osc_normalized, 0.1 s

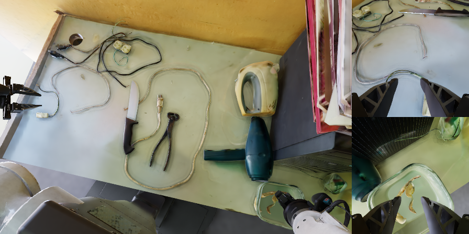R 246 -408 113, 29 -10 -95, -34 -94 -1, 34. L 208 505 73, 39 -55 -74, -83 -55 -3, 36. Camera 174 -69 842, 24 11 -97, 42 -91 0

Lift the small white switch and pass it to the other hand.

[0.000, 0.000, 0.000, 0.000, 0.000, 0.000, 0.15, -0.048, 0.032, -0.023, 0.021, 0.008, -0.054, 0.16]
